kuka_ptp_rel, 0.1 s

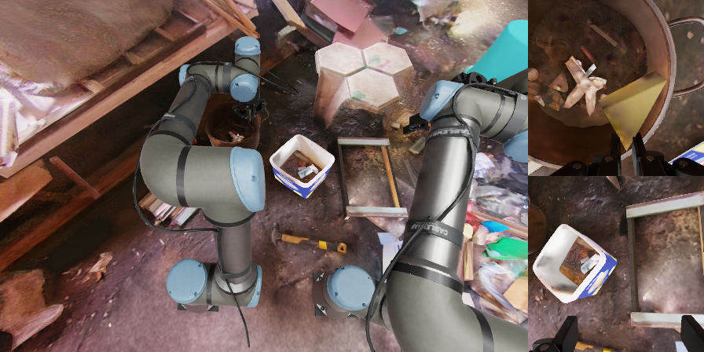R joints -111 -76 -95 -93 113 -16, 377 -398 412, 26 31 -91, -2 -94 -33, 87. L joints -91 -109 -87 -77 90 -21, 604 89 194, -1 0 -100, 34 -94 0, 13. Camera -106 18 1016, 49 1 -87, 4 -100 1

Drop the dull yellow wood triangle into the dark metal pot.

L: PTP_REL {A1 1.33, A2 -1.43, A3 -0.73, A4 2.55, A5 0.06, A6 1.34}
L: GRIP(0.4)
